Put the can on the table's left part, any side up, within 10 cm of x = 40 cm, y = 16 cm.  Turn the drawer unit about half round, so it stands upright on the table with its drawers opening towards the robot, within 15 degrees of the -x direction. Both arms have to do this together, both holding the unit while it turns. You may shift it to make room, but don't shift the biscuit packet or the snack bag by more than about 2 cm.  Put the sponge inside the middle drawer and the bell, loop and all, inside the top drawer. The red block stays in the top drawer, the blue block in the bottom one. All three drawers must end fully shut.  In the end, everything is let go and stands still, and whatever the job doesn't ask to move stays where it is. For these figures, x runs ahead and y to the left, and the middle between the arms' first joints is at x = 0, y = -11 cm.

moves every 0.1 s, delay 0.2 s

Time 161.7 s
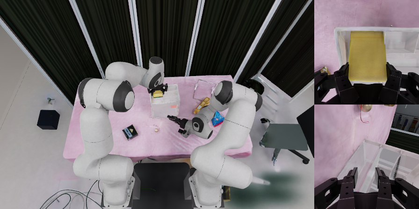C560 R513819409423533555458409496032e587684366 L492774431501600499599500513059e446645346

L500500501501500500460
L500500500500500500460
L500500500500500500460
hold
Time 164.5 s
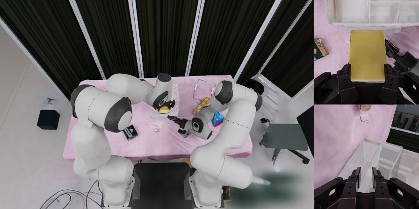C560 R513819406424533556458409496020e588684366 L502772396500600499599500512053e448633326

R503499478 L500523498
R503499479 L501522499
R502499486 L501516499
R502499490 L501511500
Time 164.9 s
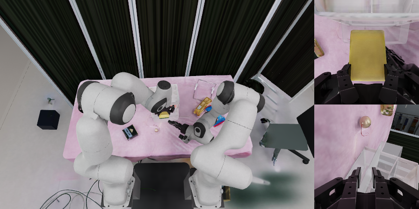C560 R514819398424533556458409496020e589683365 L502782394500600499599500512053e450636332

R502499490 L500509500
R502499489 L500511500
R502499490 L501511500
R502499493 L501508500
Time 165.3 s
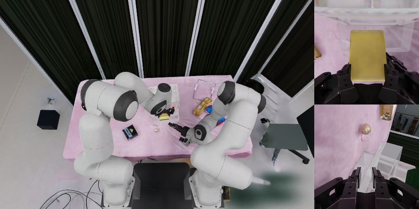C560 R514819393424533556458409496020e590683365 L502788394500600499599500512053e451639337

R502499493 L501507499
R502499493 L500507499
R502499493 L500508500
R501499495 L501505500
